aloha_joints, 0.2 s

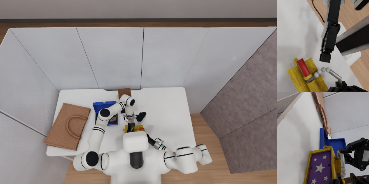R joints 12 95 -7 72 -115 -59 -104, 233 -42 111, 64 74 -21, 29 2 96, 23. L joints -88 -108 -28 -33 67 -85 78, 241 31 114, -42 -4 -91, -80 50 34, 8. Camera -106 12 1395, 49 -3 -87, -3 -100 2
[-1.532, -1.883, -0.492, -0.571, 1.170, -1.491, 1.363, 0.14, 0.215, 1.653, -0.126, 1.255, -2.003, -1.034, -1.810, 0.38]

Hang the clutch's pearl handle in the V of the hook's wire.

[-1.532, -1.883, -0.492, -0.571, 1.170, -1.491, 1.363, 0.00, 0.178, 1.676, -0.098, 1.290, -1.960, -1.005, -1.896, 0.38]
